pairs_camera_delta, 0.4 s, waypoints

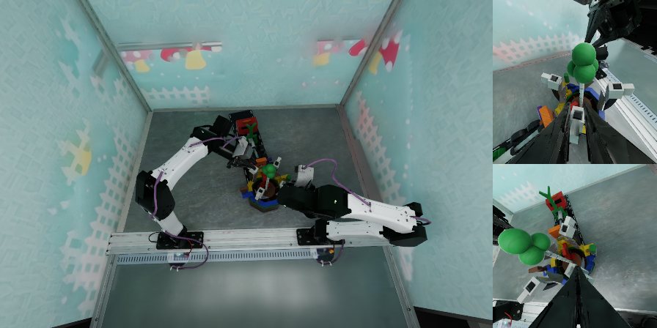R 160 69 768, -17 -33 93, 97 13 22, 0. L 27 2 807, 86 45 24, -33 85 -42, 19. Camera 953, -1 -48 -88

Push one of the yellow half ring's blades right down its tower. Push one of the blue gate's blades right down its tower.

R: position x=-1 y=+1 z=-1 rotation rx=+0.2 ry=-0.5 rz=+0.0 | L: position x=+0 y=+5 z=+8 rotation rx=-0.5 ry=-0.2 rz=+0.6
